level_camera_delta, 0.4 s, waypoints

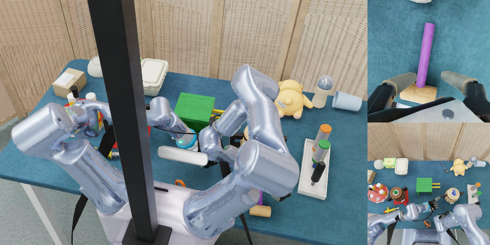R 269 988 652, -14 98 14, 99 14 1, 33, tips 3 72 132, 5 127 139, -7 87 84, -25 86 81, -44 91 80. L 134 950 814, 92 -1 39, 1 100 -1, 68, tips -1 51 138, 0 138 146, 11 83 87, 29 84 82, 48 90 80. Camera 1050, 0 72 69, 100 0 0

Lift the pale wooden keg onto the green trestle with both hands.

R539457552501456501507t500500500i500500500 L499502498501501501507t500501500i500499500
